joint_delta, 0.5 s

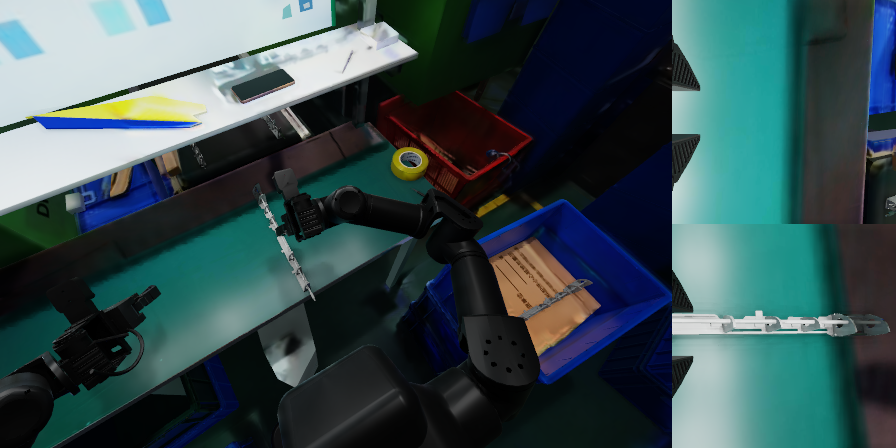R joints -70 -40 62 -101 -138 31 -79, 550 -95 114, 47 12 -88, -2 -99 -14, 31. L joints -92 82 -80 -118 134 40 52, 519 302 166, 64 -7 -77, 0 -100 9, 32. Camera 96 -1 864, 46 -26 -85, -49 -87 0

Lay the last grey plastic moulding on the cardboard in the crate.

R471524542538506497526501 L500500500500500500500501
